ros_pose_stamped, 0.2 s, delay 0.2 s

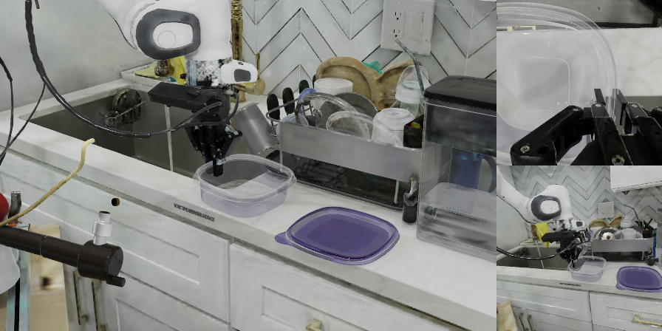R 444 -21 46, 2 -5 -100, -53 84 -6, 16. Camera 164 -1197 557, 26 88 -39, 96 -28 0
pose: {position: {x: 0.4435, y: -0.0205, z: 0.0462}, orientation: {x: -0.279, y: 0.960, z: -0.029, w: 0.003}}
gripper: {position: 0.0157}

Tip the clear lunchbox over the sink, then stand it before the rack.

pose: {position: {x: 0.4508, y: -0.0257, z: 0.0416}, orientation: {x: -0.303, y: 0.952, z: -0.043, w: 0.015}}
gripper: {position: 0.0002}
